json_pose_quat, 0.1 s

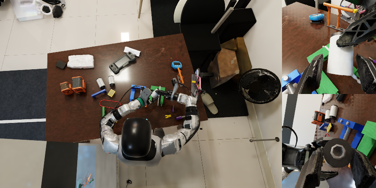R 326 -108 128, 36 90 -25, 22 -34 -92, 40. L 312 -83 120, 55 -77 -32, -81 -59 1, 56. Camera 1 -12 1078, 31 2 -95, 1 -100 -1
{"right": {"position": [0.326, -0.108, 0.128], "rotation": [0.576, -0.789, 0.018, -0.215], "gripper": 0.040}, "left": {"position": [0.312, -0.083, 0.120], "rotation": [0.269, 0.725, -0.368, 0.517], "gripper": 0.056}}

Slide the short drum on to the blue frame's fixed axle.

{"right": {"position": [0.326, -0.107, 0.128], "rotation": [0.576, -0.788, 0.018, -0.215], "gripper": 0.000}, "left": {"position": [0.312, -0.083, 0.119], "gripper": 0.052}}
